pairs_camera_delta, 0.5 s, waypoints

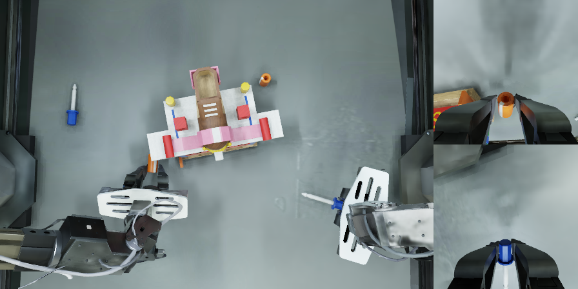R 243 119 648, 13 8 99, -30 95 -4, 13. L -128 50 670, -1 -43 90, -100 -4 -2, 19. Camera 714, -1 -7 -100

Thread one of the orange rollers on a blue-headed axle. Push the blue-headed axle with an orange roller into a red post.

R: position x=-109 y=+41 z=-63 rotation rx=+8.0 ry=-8.8 rz=-11.9 grip=-13 | L: position x=+14 y=+89 z=-74 rotation rx=-4.5 ry=-0.8 rz=+39.0 grip=-19
